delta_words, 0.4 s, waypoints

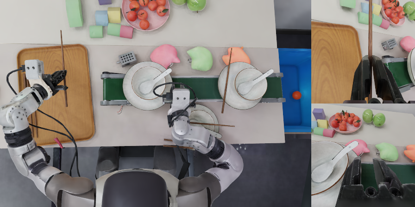R 129 756 148, 1 47 88, 100 -6 3, 17. L -238 782 193, 37 63 68, 89 -45 -7, 5. Camera 934, 8 99 12, 100 -8 0

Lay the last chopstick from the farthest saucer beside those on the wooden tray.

R right 134 down 28 near 61 tipnear 13 cw 13 tipright 21 open 1 L left 111 down 84 near 86 tipnear 15 ccw 7 tipleft 23 close 5
